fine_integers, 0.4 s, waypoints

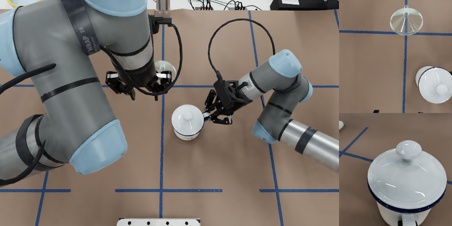R 444 -158 62, -21 61 -77, 95 33 0, 15. L 423 28 290, 0 -2 -100, -2 -100 2, 51. Camera 189 -29 785, 35 -1 -94, -1 -100 1
44400,-15816,6228,-14647,-20552,-5328,1528,42326,2771,29036,31231,-272,-62,5133

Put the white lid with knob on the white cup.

44318,-15618,5906,-14620,-20554,-5330,4540,42253,4927,29312,31220,-280,-61,5183
